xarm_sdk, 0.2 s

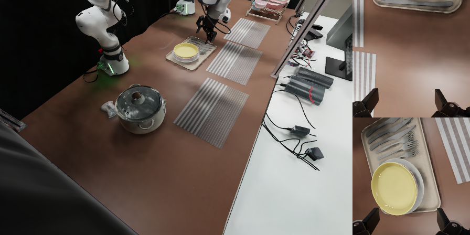R 468 -183 212, -34 11 -93, 87 -33 -36, 88. L 334 293 174, 18 2 -98, -98 -7 -18, 88. Camera 825 -1094 762, -28 47 -84, 86 52 0
right.set_servo_cartesian([468.2, -183.2, 212.0, -159.0, 0.7, 69.8])
right.set_gripper_position(850)
left.set_servo_cartesian([334.0, 293.1, 173.9, -169.3, 0.1, -85.7])
left.set_gripper_position(850)

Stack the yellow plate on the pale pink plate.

right.set_servo_cartesian([461.0, -186.7, 218.8, -157.4, 0.2, 70.8])
right.set_gripper_position(848)
left.set_servo_cartesian([333.9, 293.1, 173.7, -169.3, 0.1, -85.6])
